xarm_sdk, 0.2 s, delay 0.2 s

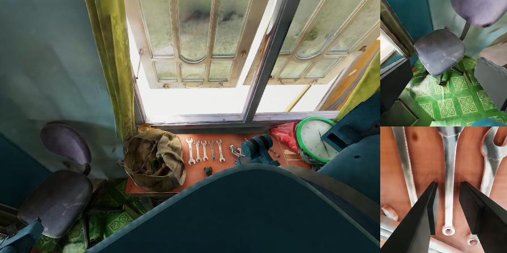R 226 -486 14, -1 0 -100, 51 86 0, 23. L 531 429 68, 73 3 -68, 3 -100 -2, 72. Base. Head -33 50. Camera 53 -34 874, 54 -34 -77, -54 -84 0
right.set_servo_cartesian([225.9, -485.7, 14.1, -179.9, -0.3, 149.0])
right.set_gripper_position(270)
left.set_servo_cartesian([531.0, 429.5, 67.6, -178.3, -47.0, 0.4])
left.set_gripper_position(850)
base.move(0.0, 0.0, 0.0)
head.move(-32.9, 49.9)

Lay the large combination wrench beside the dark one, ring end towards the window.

right.set_servo_cartesian([222.9, -485.6, 26.1, -179.8, -0.5, 149.0])
right.set_gripper_position(266)
left.set_servo_cartesian([531.0, 429.4, 67.5, -178.3, -47.0, 0.3])
base.move(-0.1, 0.1, 0.0)
